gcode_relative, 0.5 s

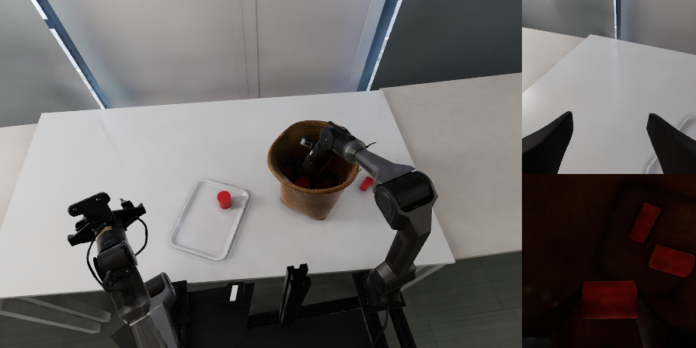R 314 -118 109, -1 29 -96, -27 -92 -28, 48. L 172 393 280, 75 44 -50, 46 -88 -10, 79. Camera -182 21 972, 53 -1 -85, -6 -100 -2

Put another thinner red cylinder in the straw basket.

T1 G91 G1 X-10.4 Y0.7 Z-34.6 A1.6 B5.2 C-1.2 S5.4
T2 G91 G1 X0.0 Y0.0 Z0.0 A0.0 B0.0 C0.0 S80.0
